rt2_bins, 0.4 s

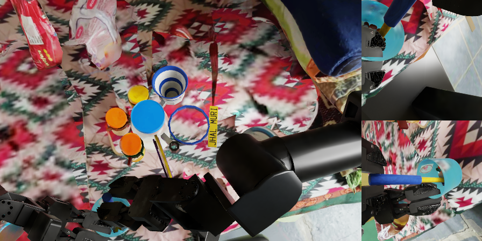R 269 128 196, 28 68 -68, -80 56 23, 19. L 216 176 67, -36 -61 -70, -82 57 -8, 7. Camera 158 6 865, 34 -8 -94, -23 -97 0

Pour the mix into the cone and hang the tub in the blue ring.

0 130 127 129 128 128 128 255 128 128 128 128 128 128 255
